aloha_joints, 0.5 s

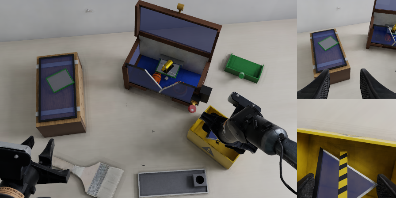R joints 21 96 -49 -8 38 68, 302 -212 68, 24 -1 -97, -64 -75 -15, 75. L joints -15 45 -35 0 24 0, 258 227 282, 86 -23 -46, -28 -96 -2, 38. Camera 4 33 950, 44 -6 -89, -13 -99 0
[-0.257, 0.782, -0.610, 0.002, 0.426, 0.008, 0.38, 0.366, 1.673, -0.859, -0.146, 0.655, 1.185, 0.75]

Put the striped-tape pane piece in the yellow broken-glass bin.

[-0.257, 0.782, -0.610, 0.002, 0.426, 0.008, 0.38, 0.361, 1.716, -0.839, -0.198, 0.538, 1.238, 0.68]
